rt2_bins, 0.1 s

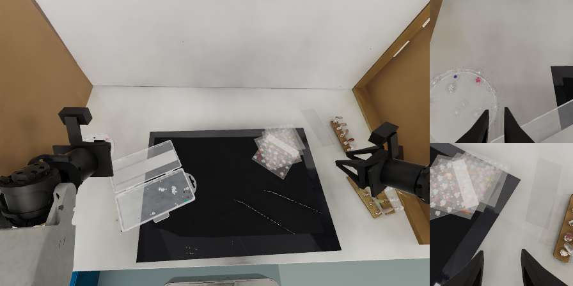R 480 -267 73, 60 33 -72, 53 -85 5, 36. L 518 311 62, 70 -1 -71, 0 -100 1, 14. Camera 297 84 508, 46 -7 -88, -3 -100 6

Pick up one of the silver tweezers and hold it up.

0 117 138 127 124 133 146 176 128 128 128 128 128 128 211
